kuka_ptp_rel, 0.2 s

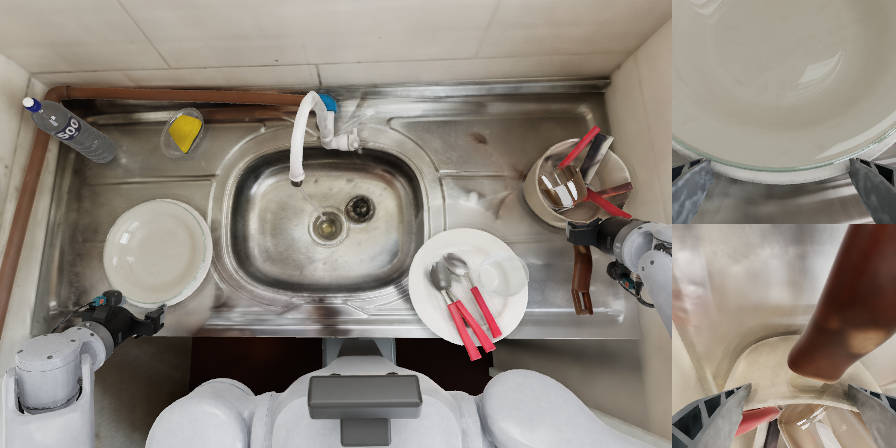R joints -41 29 26 -123 -73 -45 7, 306 -439 87, 42 -1 -91, -2 100 -1, 64. L joints -3 56 17 -129 -44 46 -39, 168 444 25, 43 -8 -90, -18 -98 0, 83. Camera 150 7 880, 21 4 -98, -1 -100 -5

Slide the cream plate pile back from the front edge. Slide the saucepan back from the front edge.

R: PTP_REL {A1 -0.87, A2 -5.57, A3 3.16, A4 3.89, A5 1.45, A6 -2.72, A7 3.12}
R: GRIP(63.7)
L: PTP_REL {A1 0.02, A2 -5.61, A3 0.22, A4 1.35, A5 -5.33, A6 1.76, A7 5.60}
